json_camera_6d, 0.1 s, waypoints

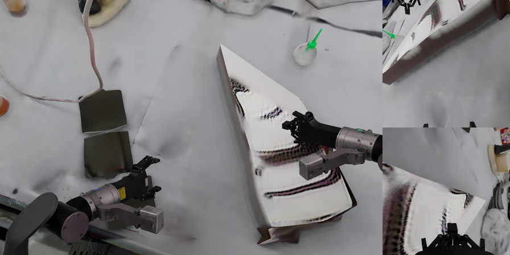R 242 -5 792, -66 -23 71, -18 -87 -45, 0. L -93 122 799, 60 -21 77, 2 97 25, 70. Camera 875, 7 -38 -92
{"right": {"position": [0.242, -0.005, 0.792], "rotation": [-0.727, 0.430, -0.535, -0.183, -0.873, -0.453], "gripper": 0.000}, "left": {"position": [-0.093, 0.122, 0.799], "rotation": [0.799, 0.132, -0.586, 0.021, 0.969, 0.247], "gripper": 0.070}}

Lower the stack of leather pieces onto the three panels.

{"right": {"position": [0.340, 0.012, 0.801], "rotation": [-0.741, 0.402, -0.539, -0.178, -0.890, -0.419], "gripper": 0.000}, "left": {"position": [-0.012, 0.113, 0.812], "rotation": [0.785, 0.115, -0.609, 0.040, 0.971, 0.234], "gripper": 0.070}}
